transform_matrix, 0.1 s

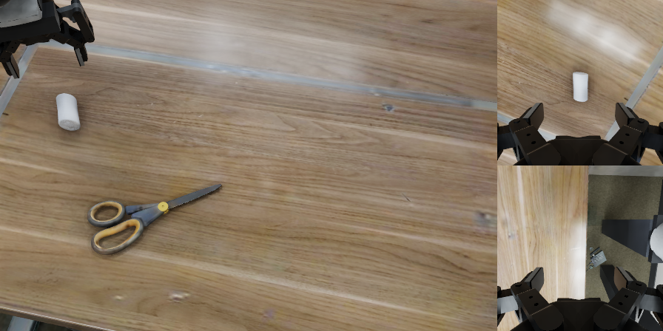R 325 -256 305, -2 -2 -100, -100 0 2, 85. L 620 380 126, 0 -1 -100, -43 90 -1, 85. Camera 95 -11 794, 52 10 -85, 19 -98 0
right matrix: 0.002 -1.000 -0.017 0.325 -1.000 -0.002 -0.019 -0.256 0.019 0.017 -1.000 0.305; gripper: 0.085
left matrix: -0.905 -0.426 -0.001 0.620 -0.426 0.905 -0.010 0.380 0.006 -0.009 -1.000 0.126; gripper: 0.085

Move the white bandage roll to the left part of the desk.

done
